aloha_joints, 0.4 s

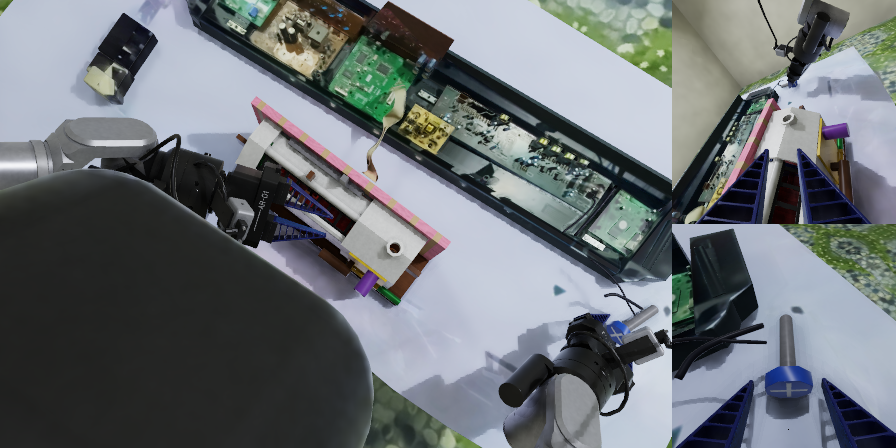R joints -10 -38 33 -62 38 27 17, 389 -473 26, 71 -37 -60, -46 -89 0, 63. L joints -7 47 -48 -91 -24 -35 74, 256 22 191, 27 -95 -17, -87 -16 -47, 28. Camera 145 -71 989, 15 10 -98, 54 -84 0
[-0.128, 0.818, -0.846, -1.591, -0.425, -0.614, 1.299, 0.27, -0.179, -0.672, 0.571, -1.084, 0.667, 0.476, 0.304, 0.61]

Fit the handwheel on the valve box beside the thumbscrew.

[-0.128, 0.818, -0.846, -1.591, -0.425, -0.614, 1.299, 0.27, -0.197, -0.660, 0.567, -1.045, 0.682, 0.459, 0.314, 0.21]
